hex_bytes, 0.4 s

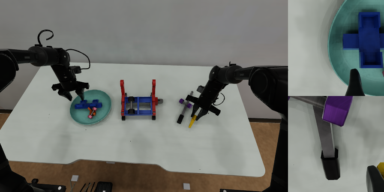R 231 609 320, -23 93 -30, 85 4 -52, 16. L -304 562 390, 0 99 -10, 100 0 6, 47. Camera 658, 0 82 58, 100 0 0

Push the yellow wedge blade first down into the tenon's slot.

7695B371E993A7B606FFF800800800800800800888
